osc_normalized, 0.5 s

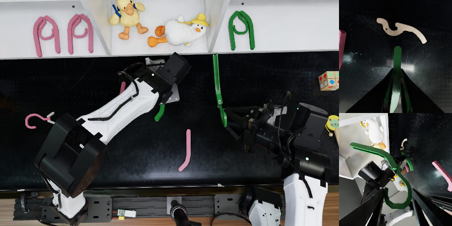R 224 -169 198, 53 73 -44, -56 -10 -83, 46. L 339 2 50, 27 -2 -96, 15 -99 6, 11. Camera 67 -9 891, 24 -2 -97, -2 -100 1

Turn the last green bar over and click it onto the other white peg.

[0.001, 0.163, 0.059, 0.004, -0.013, 0.026, 0.99, -0.053, 0.146, 0.094, -0.261, 0.317, 0.364, 1.00]
